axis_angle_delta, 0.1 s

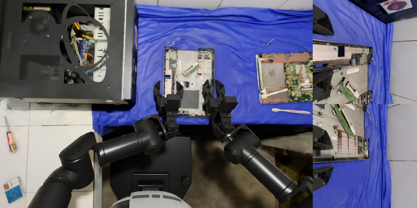R 479 -286 16, 87 -2 -49, -3 -100 0, 36. L 476 -78 18, 87 -2 -50, -2 -100 -1, 74. Camera 301 -1 843, 8 -3 -100, 1 -100 3

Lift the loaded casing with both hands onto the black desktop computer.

right position: -0.2 -0.1 -0.3; rotation: -0.28 0.95 0.12 0.7; gripper: 3.6
left position: 0.0 -0.1 0.0; rotation: -0.46 -0.03 -0.89 0.2; gripper: 7.3
